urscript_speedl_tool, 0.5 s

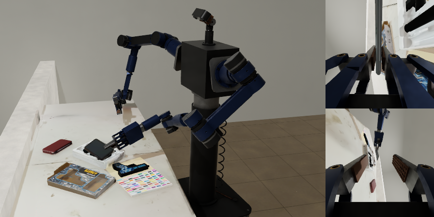R -273 717 1973, 10 -3 -99, -21 -98 1, 53. L -262 744 1496, -83 34 -44, 25 93 25, 10. Base. Head -8 55. Camera 853, 0 34 94, 100 0 0

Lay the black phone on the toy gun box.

speedl(in_tool([0.000, 0.000, 0.000, 0.00, 0.00, 0.00]), a=5) # right
rq_move(77) # right
speedl(in_tool([-0.166, -0.061, 0.163, -0.05, -0.74, -0.28]), a=5) # left
rq_move(255) # left
set_base([0.000, 0.000, 0.000])
set_head([0.00, 0.00])
